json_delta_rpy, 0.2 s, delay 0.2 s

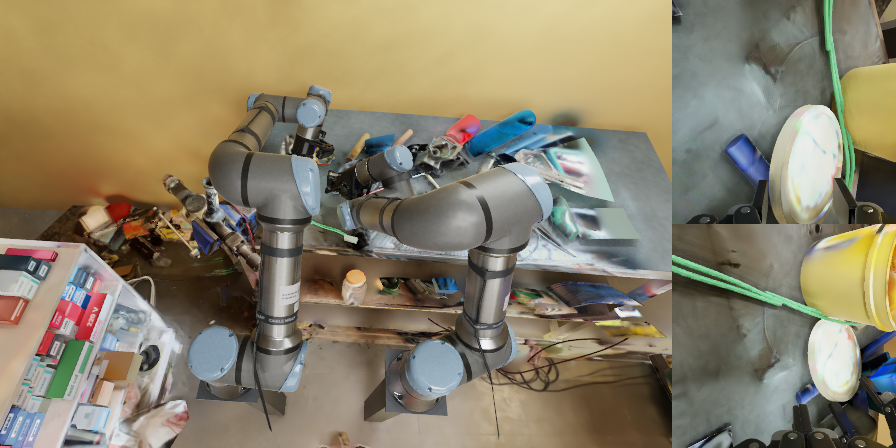R 555 26 97, 16 64 -75, 5 75 65, 0. L 609 149 59, -50 27 -83, -72 40 56, 49. Camera -167 -18 1088, 51 1 -86, 6 -100 2

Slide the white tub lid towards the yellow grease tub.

{"right": {"position": {"x": 3.2, "y": 11.2, "z": -16.1}, "rotation": {"roll": 0.8, "pitch": -1.1, "yaw": 0.8}}, "left": {"grip": 0.55}}
